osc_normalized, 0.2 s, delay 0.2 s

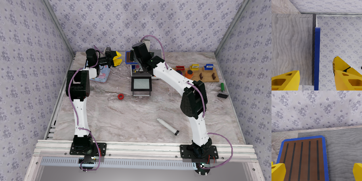R 502 17 241, 87 10 -49, 3 -99 -15, 79. L 538 156 171, 29 -96 -1, 3 0 100, 40. Camera -167 13 906, 53 4 -85, 3 -100 -2

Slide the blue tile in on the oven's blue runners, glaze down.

[0.000, 0.000, 0.000, 0.000, 0.000, 0.000, -0.71, 0.001, -0.039, 0.000, 0.000, -0.005, -0.019, 0.13]
